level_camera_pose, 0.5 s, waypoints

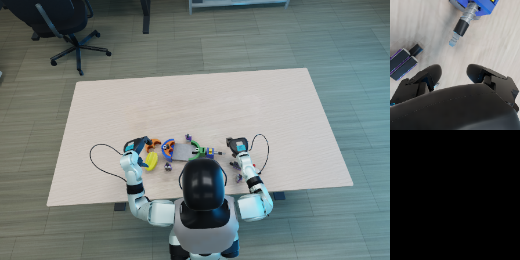R 161 1046 447, -15 97 21, -42 -26 87, 35, tips -12 59 127, -12 103 125, -47 42 56. L -224 926 377, 47 88 -2, 4 1 100, 90, tips 18 27 125, 20 132 131, 46 40 54. Camera 1105, -2 88 47, 100 2 0
R540762362485597521458474587035t500500500i500500500m500500500 L444731344547588498504501600090t500500500i500500500m500500500

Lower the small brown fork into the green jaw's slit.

R546764364505595529442479579042 L435733340549587499503500600094t500501500i500499500
